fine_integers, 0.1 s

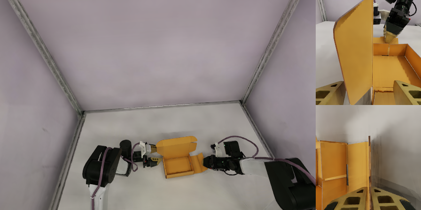R 311 -178 21, 34 65 -68, 5 -73 -68, 1. L 360 56 61, 5 -100 -8, -100 -6 5, 47. Camera -41 63 884, 68 -2 -73, -7 -100 -3
31086,-17772,2086,-23587,1058,-4317,71,35987,5565,6107,13287,-12021,11770,4743

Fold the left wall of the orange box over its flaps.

31100,-17791,2072,-23597,1058,-4324,0,36632,4315,6575,13249,-12172,12160,3924
